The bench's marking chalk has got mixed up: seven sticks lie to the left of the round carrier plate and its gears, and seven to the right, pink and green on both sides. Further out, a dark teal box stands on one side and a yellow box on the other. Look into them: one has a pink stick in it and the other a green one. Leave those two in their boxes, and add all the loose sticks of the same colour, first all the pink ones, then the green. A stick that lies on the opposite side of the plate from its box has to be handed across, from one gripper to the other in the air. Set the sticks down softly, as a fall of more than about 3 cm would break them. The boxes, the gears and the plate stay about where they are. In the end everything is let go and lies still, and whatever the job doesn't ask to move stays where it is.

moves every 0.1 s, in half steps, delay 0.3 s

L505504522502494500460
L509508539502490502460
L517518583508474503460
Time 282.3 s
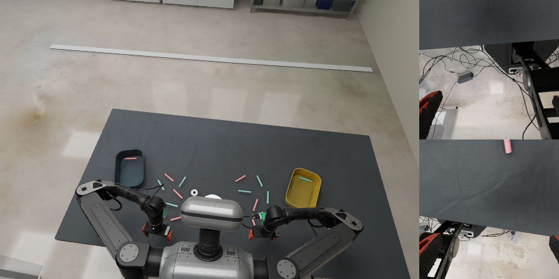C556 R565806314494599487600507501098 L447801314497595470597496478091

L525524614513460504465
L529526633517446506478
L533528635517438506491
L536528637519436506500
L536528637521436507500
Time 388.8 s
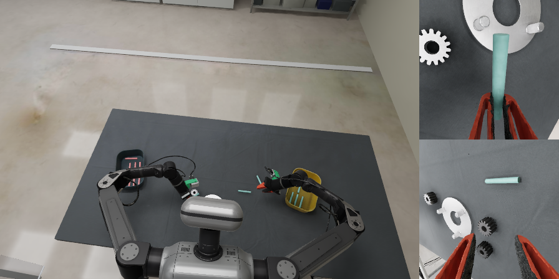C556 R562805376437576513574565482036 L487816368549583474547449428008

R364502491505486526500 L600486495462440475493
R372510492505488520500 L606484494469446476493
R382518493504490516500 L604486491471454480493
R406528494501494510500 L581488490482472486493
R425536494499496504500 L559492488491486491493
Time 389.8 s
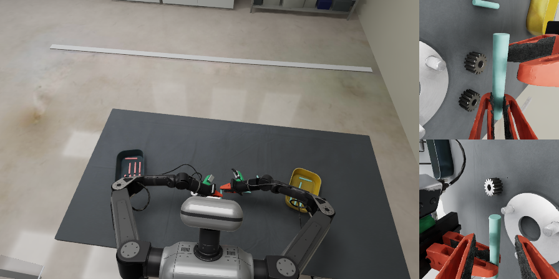C556 R520809376419558510558581494036 L521810369581557492557418493008

R496504501
R498504500
R498504498
R498504498
R498502498
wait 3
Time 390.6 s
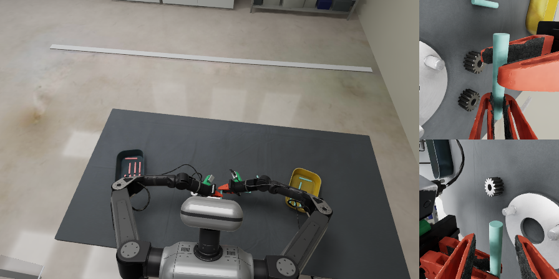C556 R519810376419558510557582493036 L521810368582557492557418493008

R500500500500500500464
R500500500500500500464
R500500500500500500478
R500500500500500500492
R500500500500500500492
R500500500500500500492
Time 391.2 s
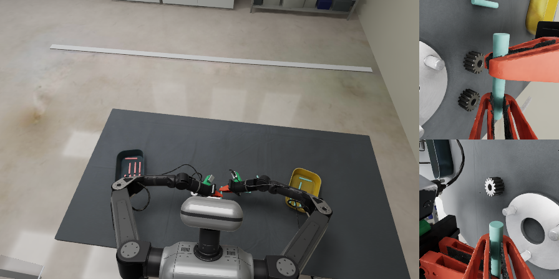C556 R519810376419558510557582494009 L521810368582557492557418493008

hold
hold
hold
hold
L500500500500500500523
L500500500500500500523
L500500500500500500517
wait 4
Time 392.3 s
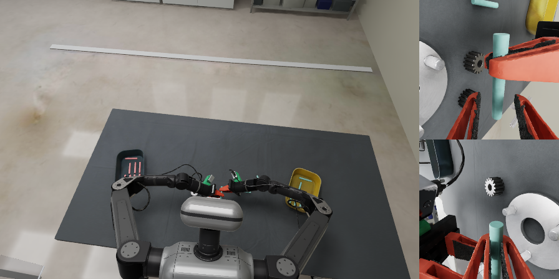C556 R519810376419558510557582494009 L521810368582557492557418493030

L480488503
L458474503500500502500
R520488499 L406470508503498524500
R538476497 L364468511508498543500
R586476497499504490492 L340474510512500563500
R627480498498506482492 L334480507511500573500
R654490502495510474492 L337480503512500577500
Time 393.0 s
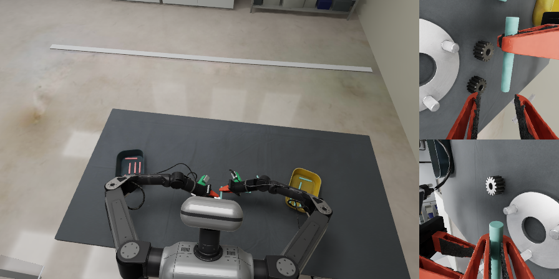C556 R523809375419558508558581493009 L503806367568573491572431492030

R662498503494514470492 L341482500512500577500
R660502504494514467492 L355484499510500565500
R660506504491516465492 L367484497509500553500
R656506502491516463492 L401488499504500534500
R658506502491516461492 L432490501503498520500
